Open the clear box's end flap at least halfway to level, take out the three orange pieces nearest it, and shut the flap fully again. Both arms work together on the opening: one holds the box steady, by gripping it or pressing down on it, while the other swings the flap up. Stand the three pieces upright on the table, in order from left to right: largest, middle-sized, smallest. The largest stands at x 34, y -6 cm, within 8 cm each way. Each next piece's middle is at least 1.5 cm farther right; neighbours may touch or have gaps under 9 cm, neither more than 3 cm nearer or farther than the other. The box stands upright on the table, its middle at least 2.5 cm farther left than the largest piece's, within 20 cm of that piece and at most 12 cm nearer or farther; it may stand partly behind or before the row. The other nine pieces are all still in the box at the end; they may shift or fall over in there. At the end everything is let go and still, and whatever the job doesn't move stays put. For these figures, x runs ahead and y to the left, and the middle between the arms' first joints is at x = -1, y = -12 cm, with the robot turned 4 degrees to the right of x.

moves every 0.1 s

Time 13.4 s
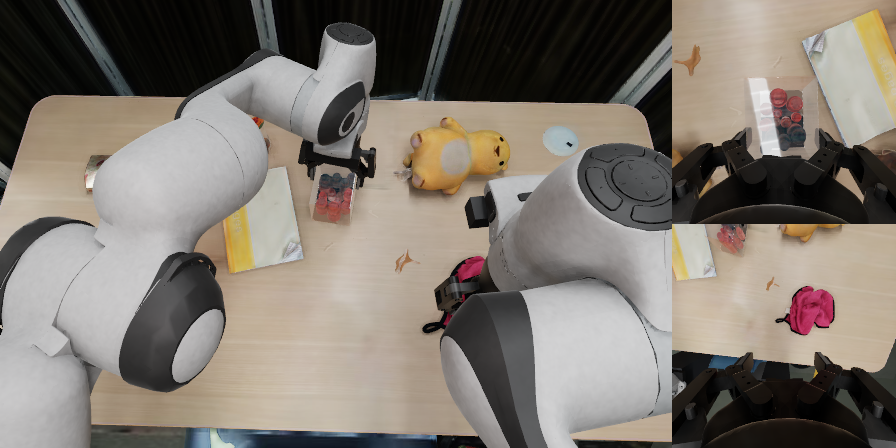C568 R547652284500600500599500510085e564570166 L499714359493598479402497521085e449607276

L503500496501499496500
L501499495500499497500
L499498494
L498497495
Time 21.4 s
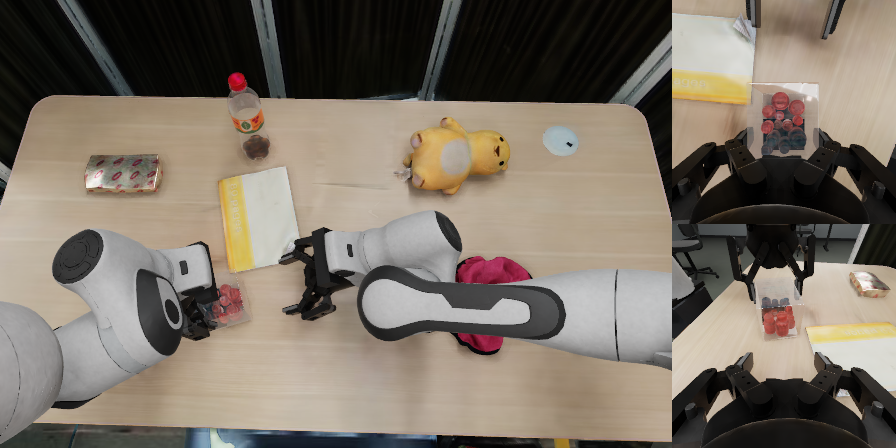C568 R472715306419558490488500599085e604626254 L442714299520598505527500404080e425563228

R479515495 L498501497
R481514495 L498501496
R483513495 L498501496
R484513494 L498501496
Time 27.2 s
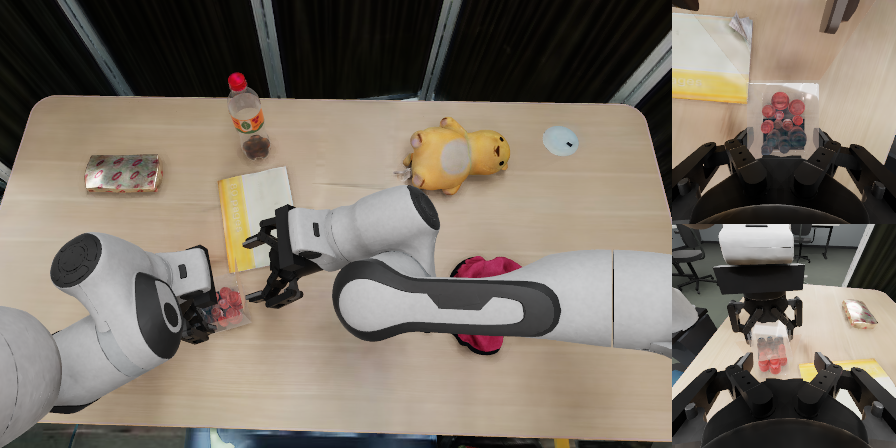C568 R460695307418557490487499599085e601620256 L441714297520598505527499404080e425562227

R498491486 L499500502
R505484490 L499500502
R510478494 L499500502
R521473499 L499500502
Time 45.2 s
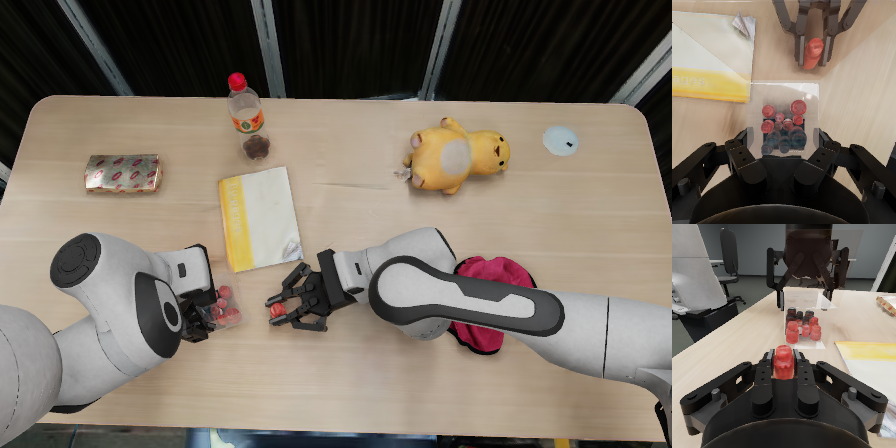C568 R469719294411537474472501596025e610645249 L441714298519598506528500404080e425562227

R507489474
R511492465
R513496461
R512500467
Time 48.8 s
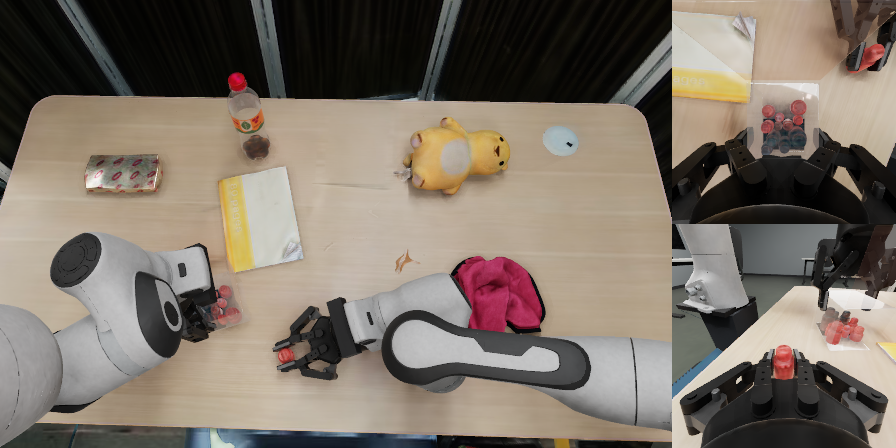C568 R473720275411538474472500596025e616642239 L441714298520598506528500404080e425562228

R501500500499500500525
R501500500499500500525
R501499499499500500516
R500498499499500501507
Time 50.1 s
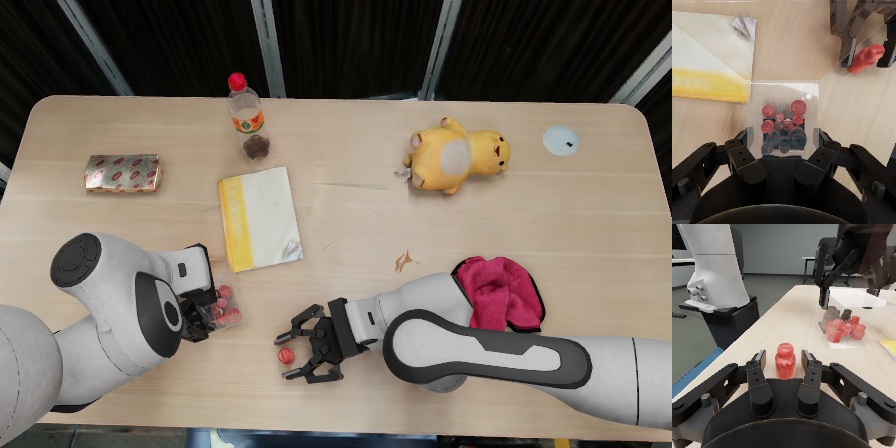C568 R475720274411538473471501596050e617641239 L441714298520598506528500404080e425562228

R521489505
R527486507
R524481515501501502486
R519478522501501502486e510500478
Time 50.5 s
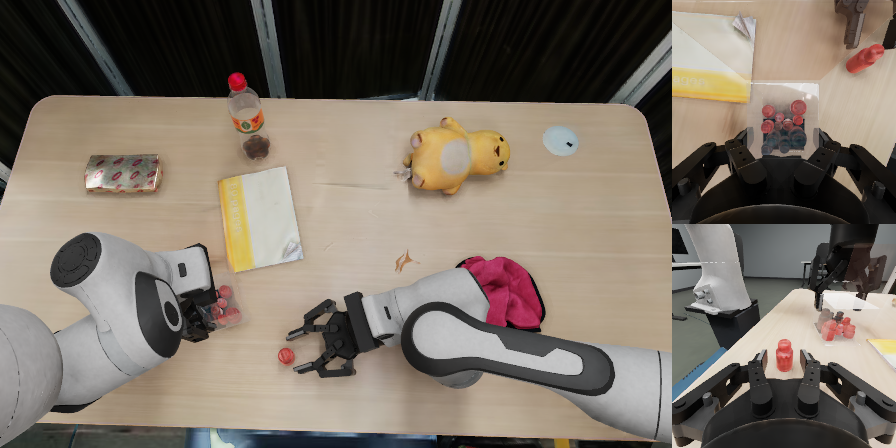C568 R481716277410535474472500596041e620641232 L441714298520598506528500404080e425562228

R508478532502500506490
R497480540502500509500
R491485537501500510500
R479488537501500512500
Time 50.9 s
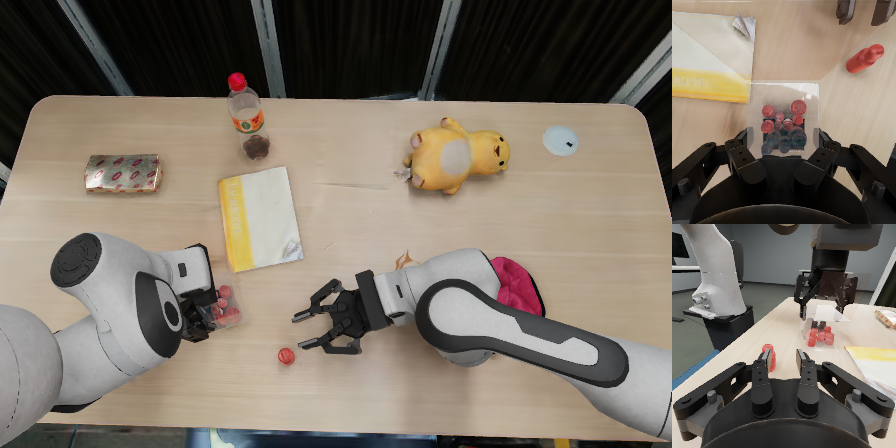C568 R482711285408530475472496596036e620645231 L441714298520598506528500404080e425562228

R469491536501499513500
R468493531501499511500
R460499522500499508500e478528535
R456503512500499504500e476520537
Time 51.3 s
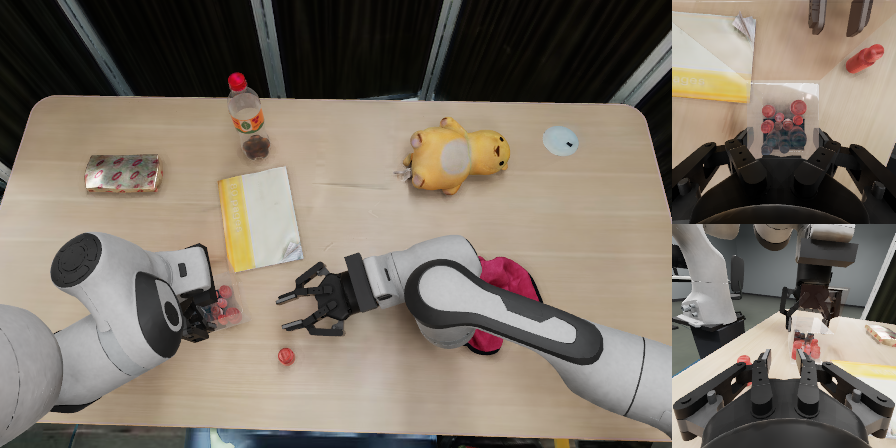C568 R474709292406521474472492596036e617654236 L441714298520598506528500404080e425562228

R458506506
R461506503
R467506501
R473506500
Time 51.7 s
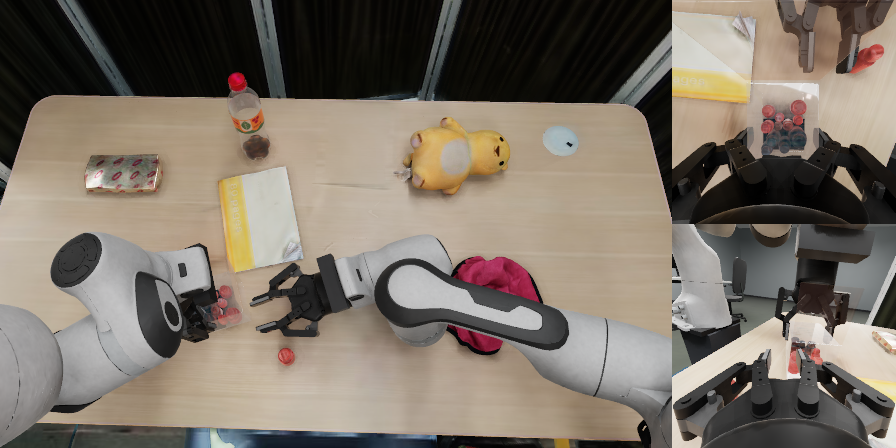C568 R463709291406520472470491595036e612657244 L441714298520598506528500404080e425562228

R476507500
R479507499e487501517
R484507501e490499514
R485506500
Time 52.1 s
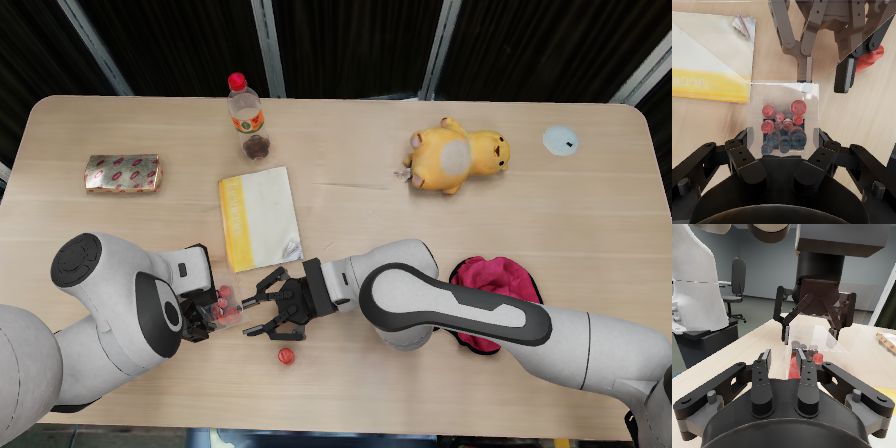C568 R458710290406519472470492595036e609658248 L441714298520598506528500404080e425562228

R487506500
R488506499
R490506499
R491505498
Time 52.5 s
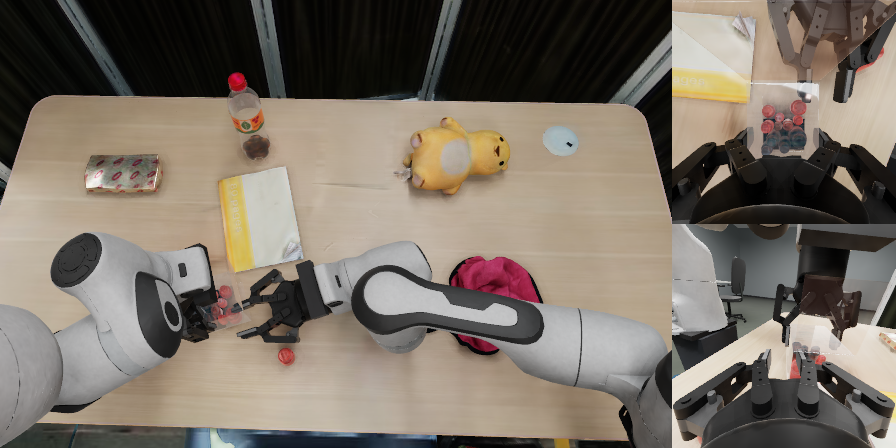C568 R455711289406520472470492595036e607658250 L441714298520598506528500404080e425562228

R491504497
R490504495
R492503496
R493503497
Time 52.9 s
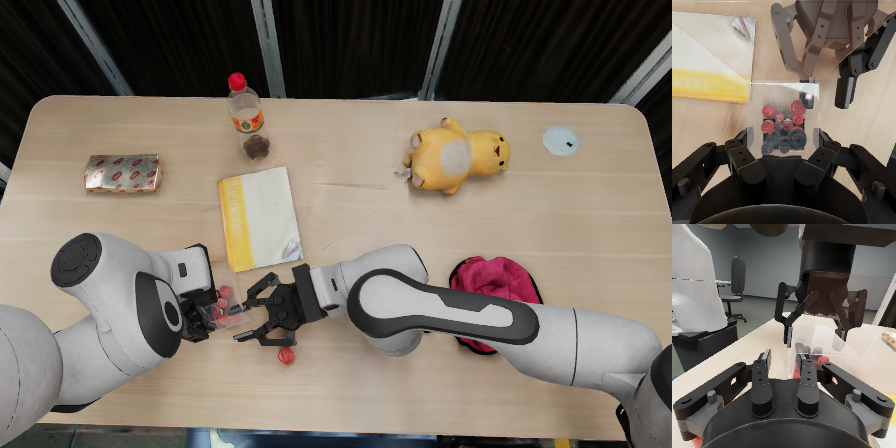C568 R454711287406520472470492595036e607659251 L441714298520598506528500404080e425562228

R495502500
R496502501
R496502501
R496502501
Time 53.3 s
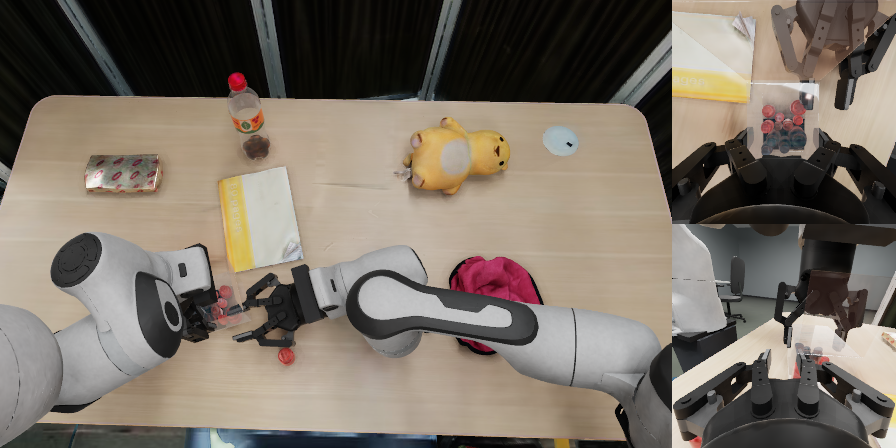C568 R454711287406520473471492595036e607659251 L441714298520598506528500404080e425562228

R496502500
R498502499
R499501500
hold
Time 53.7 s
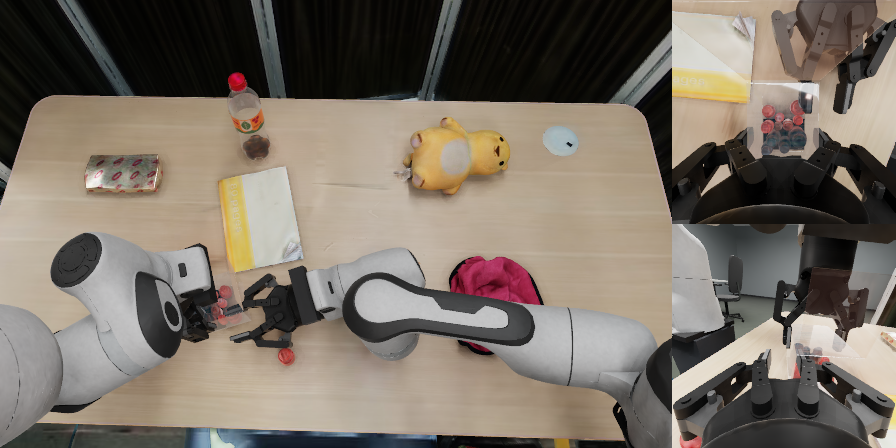C568 R453711287406520474472492596036e606659251 L441714298520598506528500404080e425562228

hold
hold
R501503501
R501506502
R501508502
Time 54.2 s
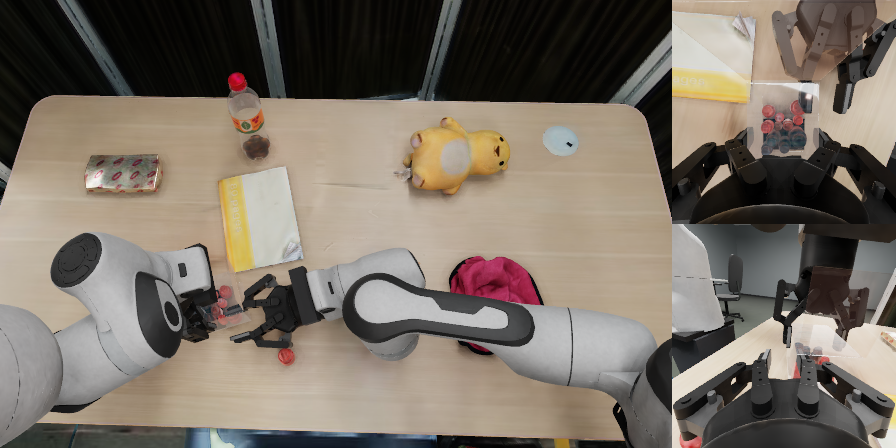C568 R453712287406521474472492596036e606659251 L441714298520598506528500404080e425562228

R501510502
R500509503
R500507504
R501506507
R501506510
R502506514
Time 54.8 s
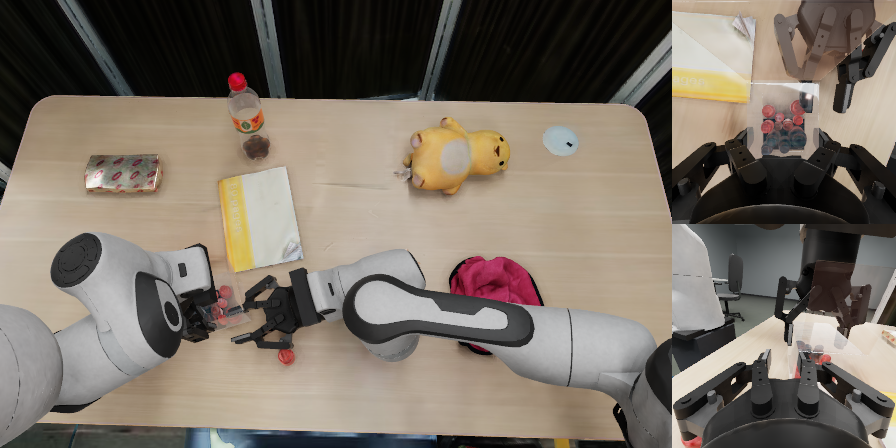C568 R453713287406521474472492596036e606659251 L441714298520598506528500404080e425562228

R503506519
R504507522
R504507523
R504507521
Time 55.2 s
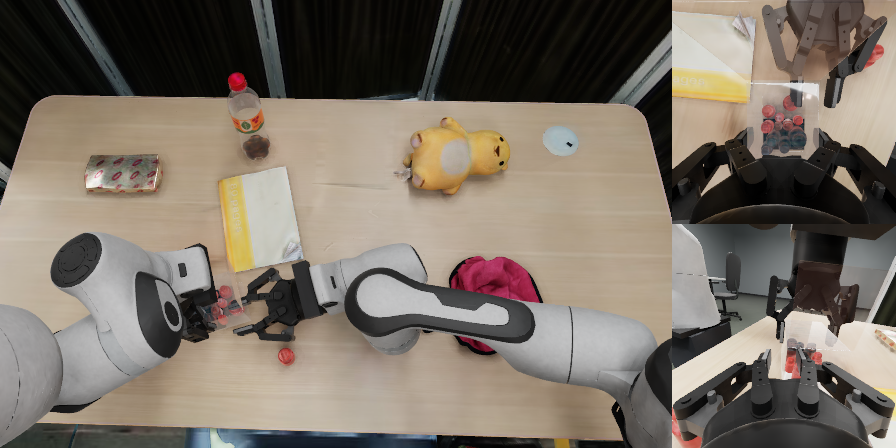C568 R454713291405521475473491596036e606659252 L441714298520598506528500404080e425562228

R503506520
R503506517
R502506515
R501500506
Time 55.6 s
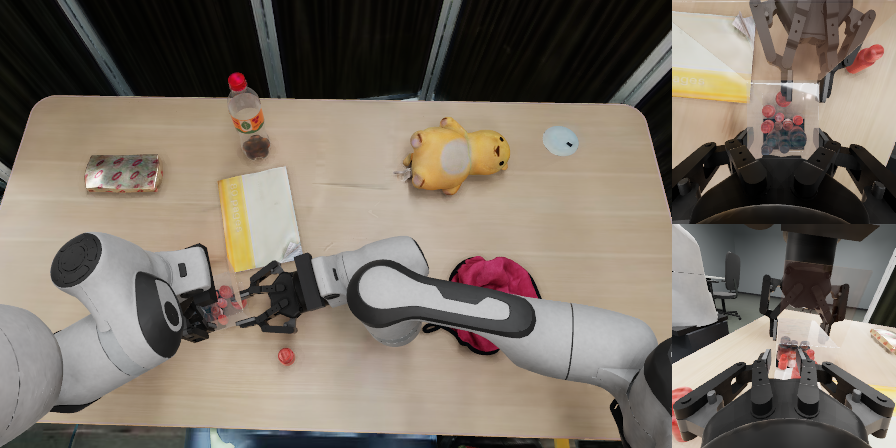C568 R454713294405521476473490596036e606660252 L441714298520598506528500404080e425562228

R501494498e500491503
R501491497e501489503
R501488497
R501489498
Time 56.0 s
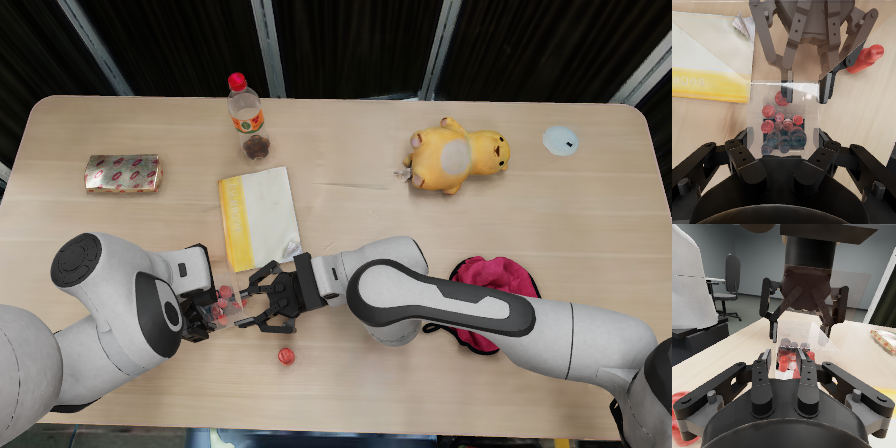C568 R454712294405520475473491596036e606660252 L441714298520598506528500404080e425562228

R502492499
R503494500
R504496500
R507496501
R510496502
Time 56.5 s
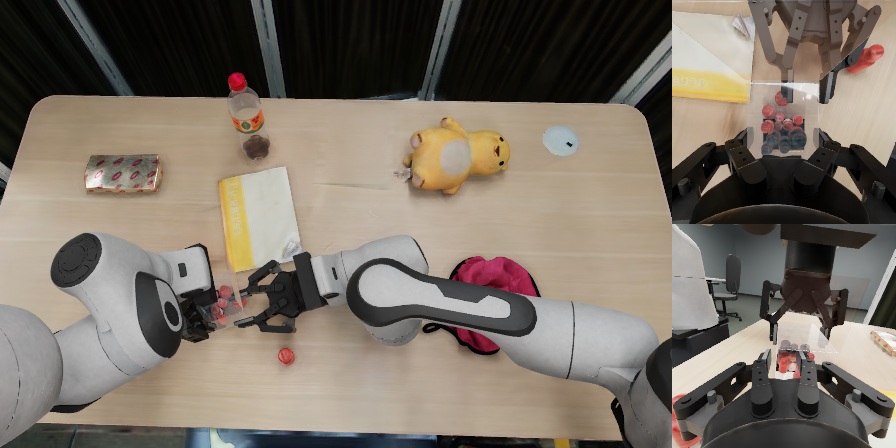C568 R454711294405521475473491596036e606659252 L441714298520598506528500404080e425562228

R518497505
R526496507
R530496507
R531497507
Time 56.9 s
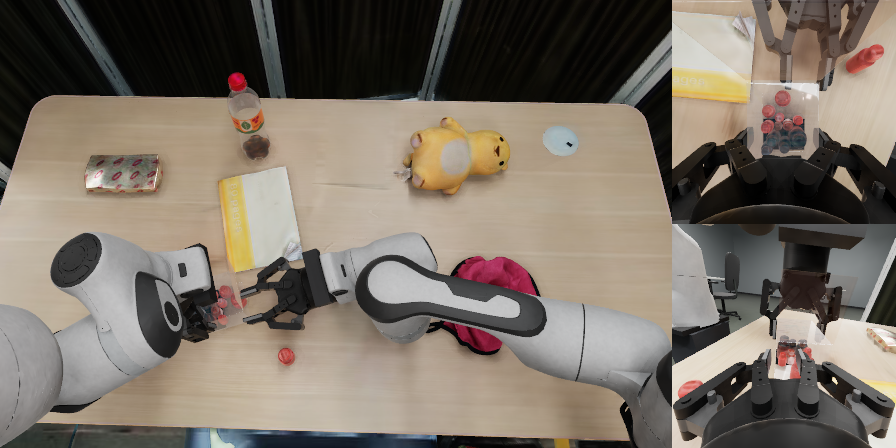C568 R458711295405521476473491596036e607658250 L441714298520598506528500404080e425562228

R523501510496498496500
R514506513492498492500
R506509514493498490500
R501510514495497489500
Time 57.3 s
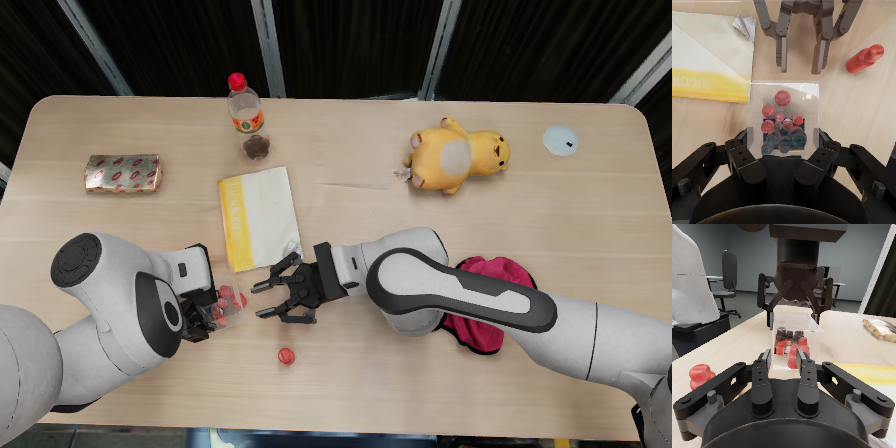C568 R463714299406525476474495597036e609654250 L441714298520598506528500404080e425562228

R498509513497497489500
R498506511497498491500
R498504510498498492500
R498504510498499493500e487477516
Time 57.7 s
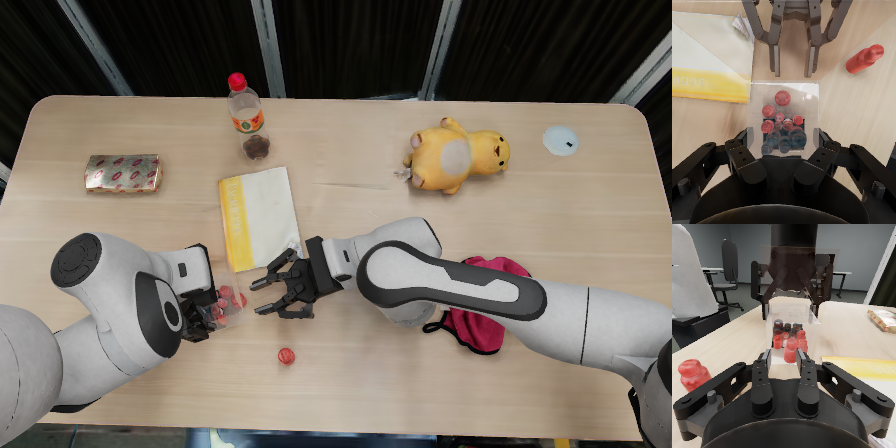C568 R462716301409531474472497596036e605650254 L441714298520598506528500404080e425562228

R497504510498500493500e487477516
R496504511498500493500
R496504510499500493500
R498503508498500494500
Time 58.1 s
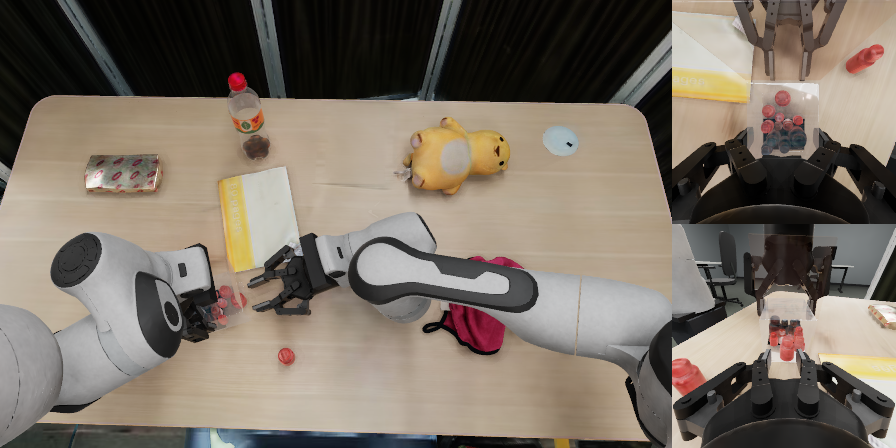C568 R461718302410535474472498596036e603647257 L441714298520598506528500404080e425562228

R500501507498500496500
R502500505498500497500
R502499505497500498500
R502499505497500498500
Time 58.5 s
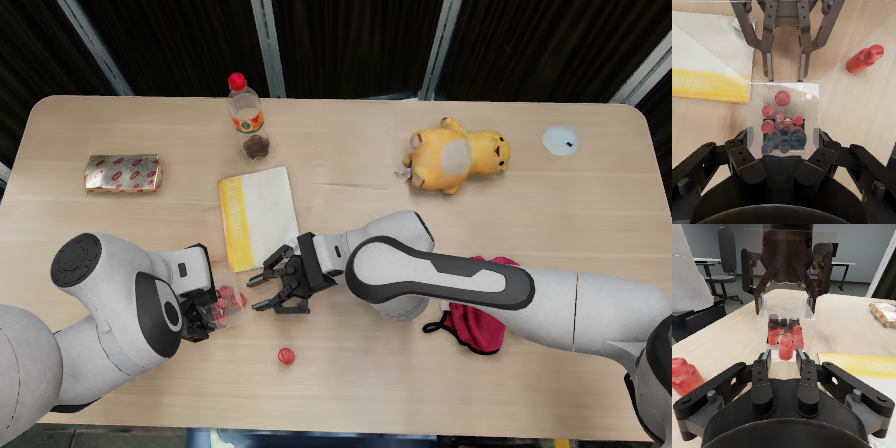C568 R460718303410536474471498596036e602646258 L441714298520598506528500404080e425562228

R502499504497500498500
R501498503498500498500
R501498502
R500498500
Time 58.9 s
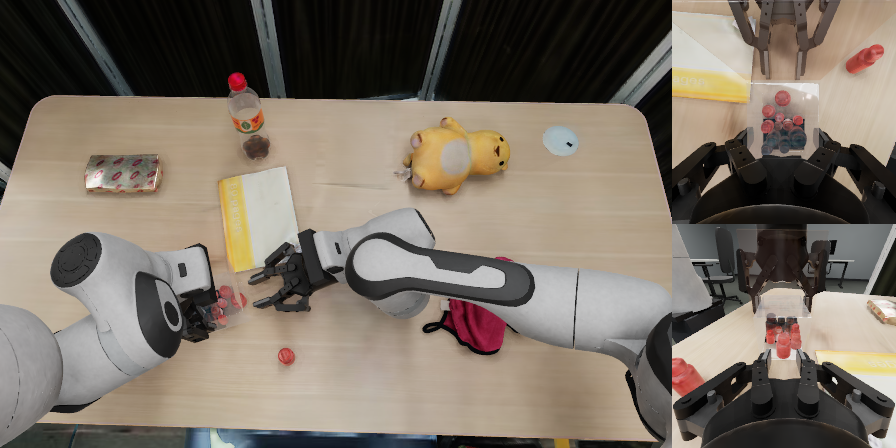C568 R461718304411537475473500596036e602645259 L441714298520598506528500404080e425562228

hold
hold
hold
hold
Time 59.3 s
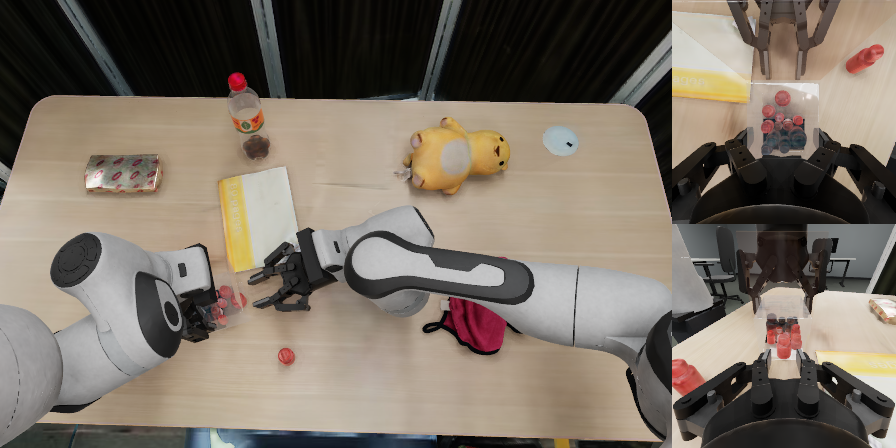C568 R461718304411538474472500596036e601644259 L441714298520598506528500404080e425562228

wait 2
R495500499
R490500498
R484500496
R479500495
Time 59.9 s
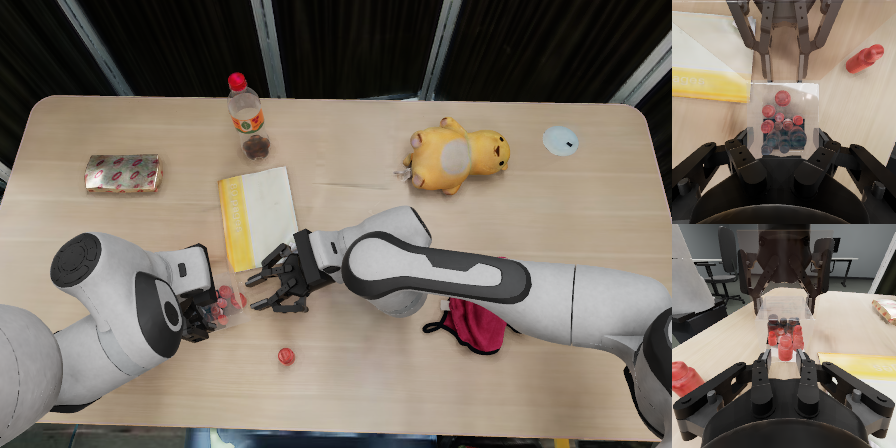C568 R459718302412538472470501596036e600644260 L441714298520598506528500404080e425562228

R478500497
R478500498
R482500500
R485500502500503501500
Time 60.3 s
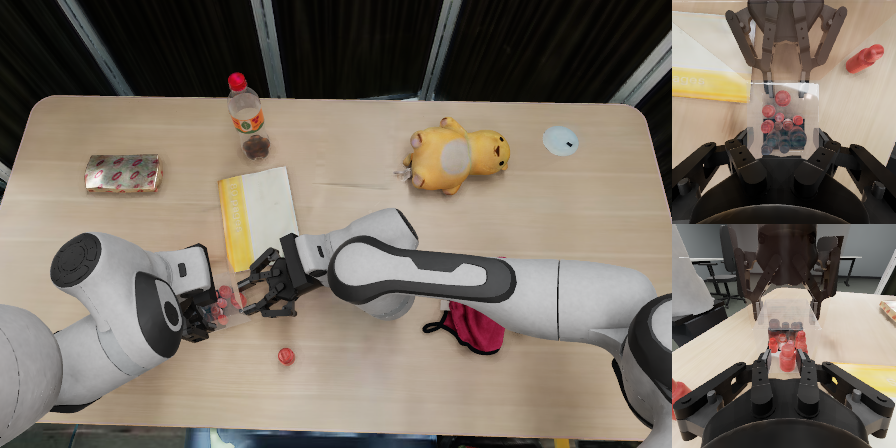C568 R454718300412538471469501595036e597644263 L441714298520598506528500404080e425562228

R489500503500503501500
R491500502500503502500
R492500502500503502494
R492500501500503502494e496503503
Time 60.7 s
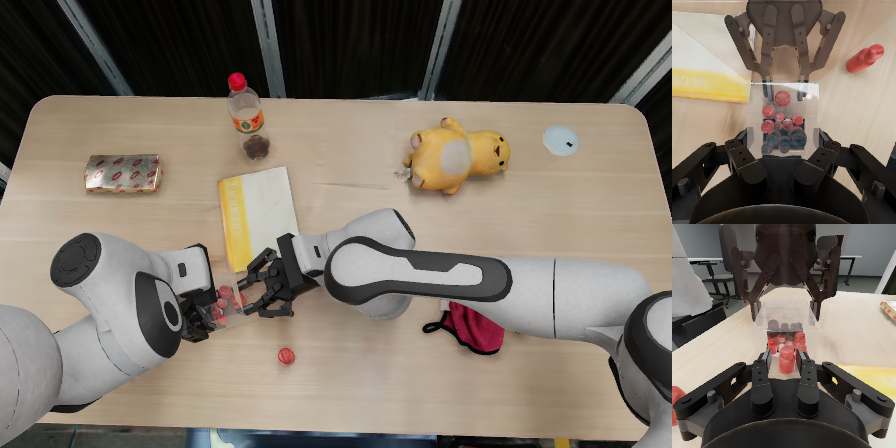C568 R453718301412539471470502595033e596644264 L441714298520598506528500404080e425562228

R492500501500503502494e497503503
R493500501501502502500
R494501501502502502470
R496501502503502501470
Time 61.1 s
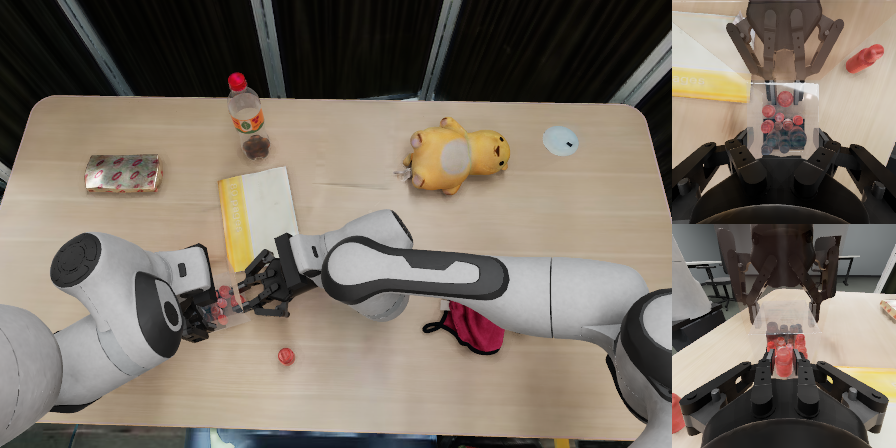C568 R452718301412538472471503596024e596644264 L441714298520598506528500404080e425562228

R497501502503501501474
R498501500502501501476
R499501499501500501476
R500501499501500501476
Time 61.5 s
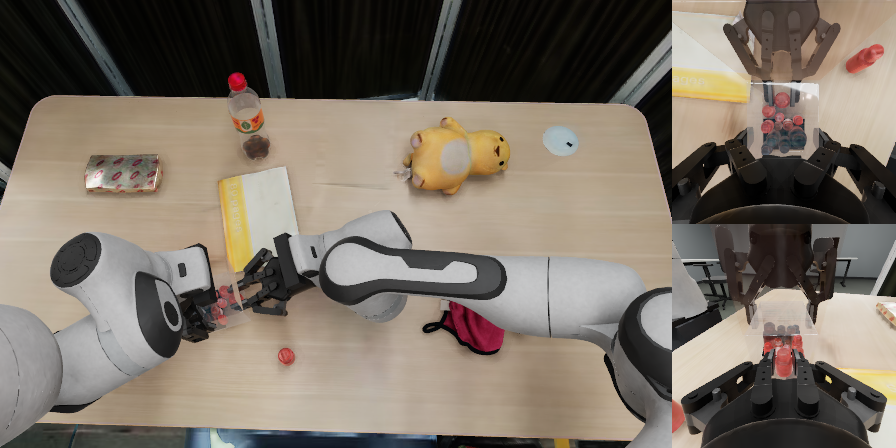C568 R451718301411538473471501596023e595644265 L441714298520598506528500404080e425562228

R500501498
R500501498
R500501498
R501501498
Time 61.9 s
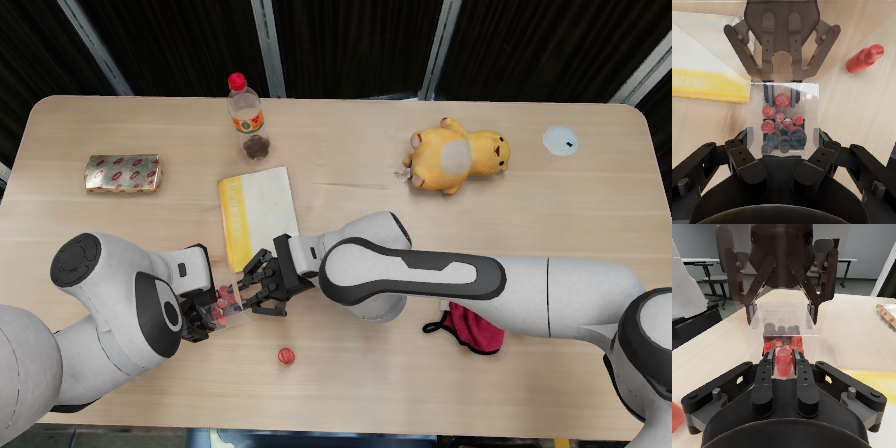C568 R451718301411537474471500596023e596644264 L441714298520598506528500404080e425562228

R505499500
R510497502
R518495505
R525493507
R535491509
R541489509
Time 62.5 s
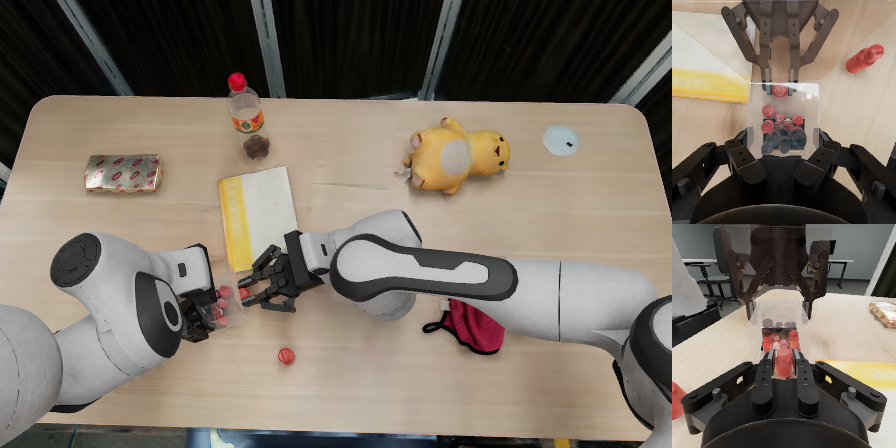C568 R455718303410537475473500596023e598644262 L441714298520598506528500404080e425562228

R548487503
R552486498
R541487494
R541488486499497498490e526486470
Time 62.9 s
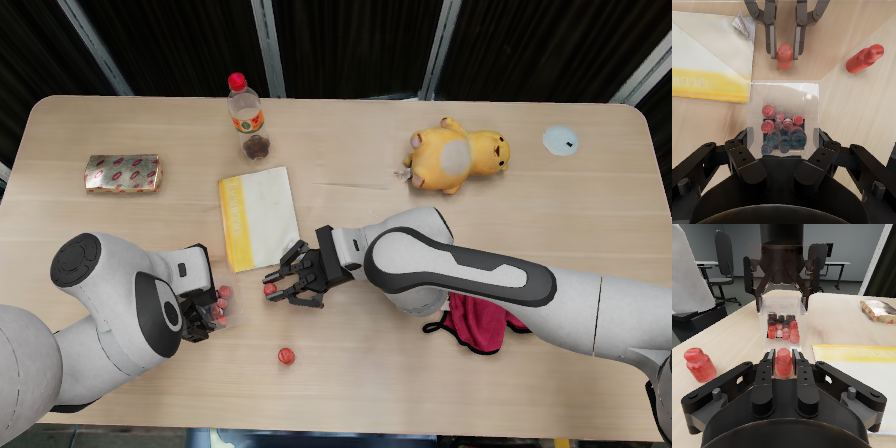C568 R469716305410536476474500597023e606642254 L441714298520598506528500404080e425562228

R541489480499497498490e527487466
R536490480500497498490
R538491475500498497490
R541493470500497497490
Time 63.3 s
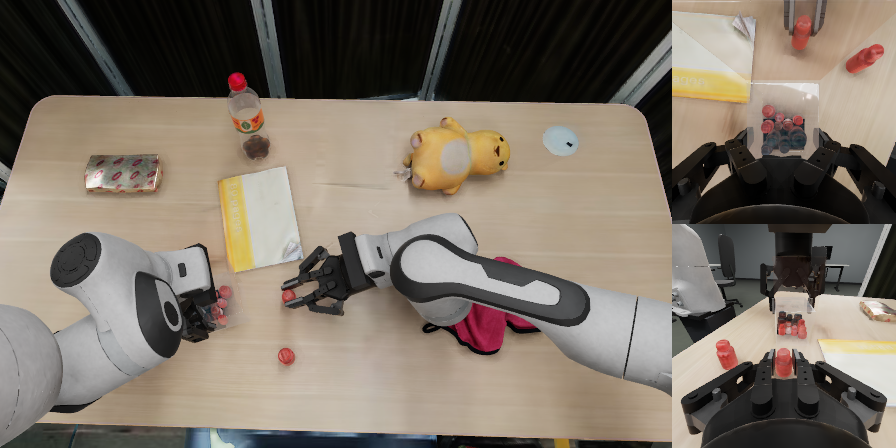C568 R478714301409534476474499597023e613641245 L441714298520598506528500404080e425562228

R538495469500497496490e523486461
R533498461500497496490e522487460
R527499454500497496490
R520499453499497497490
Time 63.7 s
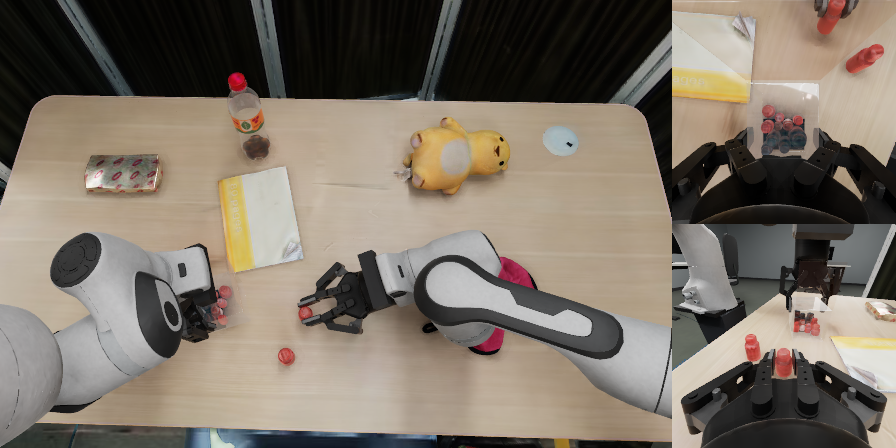C568 R485713292409535476474498596023e619640235 L441714298520598506528500404080e425562228

R515500452498497496490
R512502456499498496490
R510504461500498496490e510492474
R509504472500499496490e508495479
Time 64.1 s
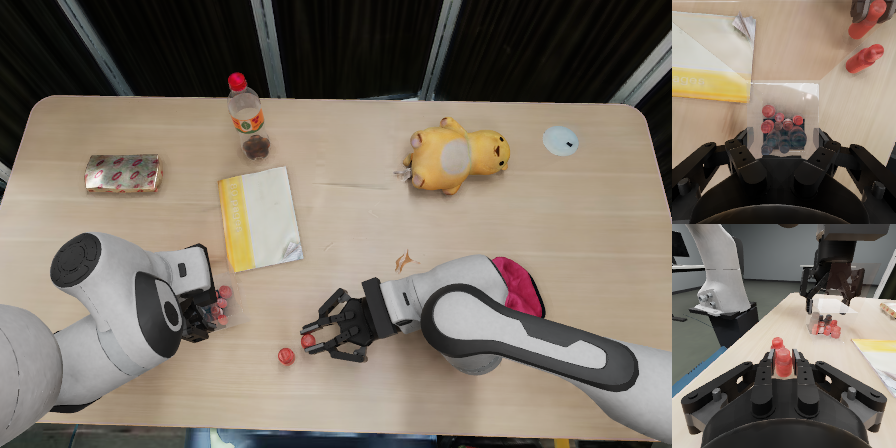C568 R486713280410534474472499596023e621639228 L441714298520598506528500404080e425562228

R508506478500500496490
R507507483499500496490
R506509485499500496490
R506510489499500496490e503502492
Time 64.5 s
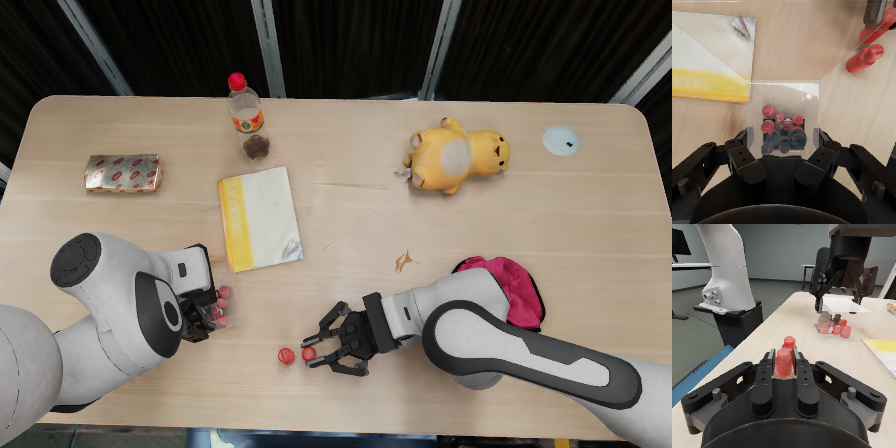C568 R486715275410535474471498596023e622639225 L441714298520598506528500404080e425562228

R506511493499500496490e502504493
R506510496499501496490
R505509500498501497490
R504508503498501498490
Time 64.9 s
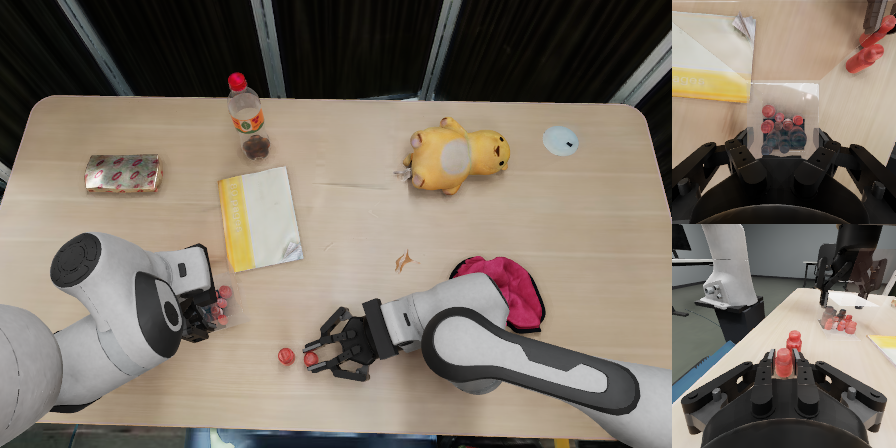C568 R487717274411536473471498596023e623640225 L441714298520598506528500404080e425562228

R503507504498501498490
R503506505498501498490
R503505505498501498490
R503505504498501498490
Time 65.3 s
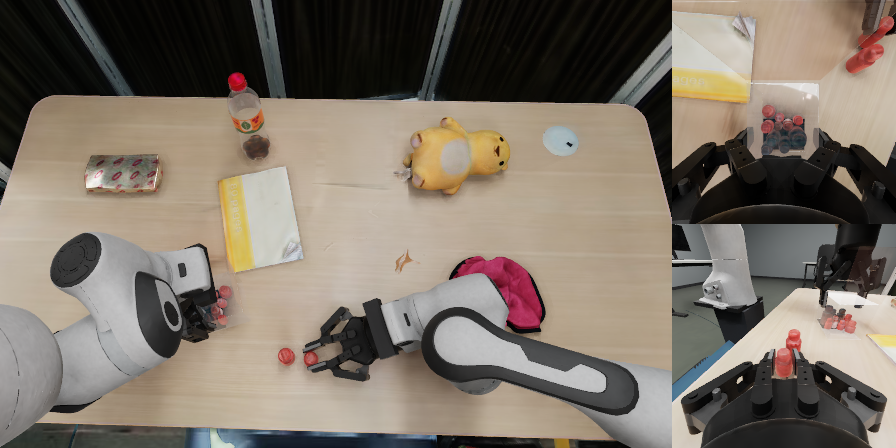C568 R487718274410536474471498596023e623641224 L441714298520598506528500404080e425562228

R503505504498501497490
R503505503498501497490
R503504503498501498490
R502502502
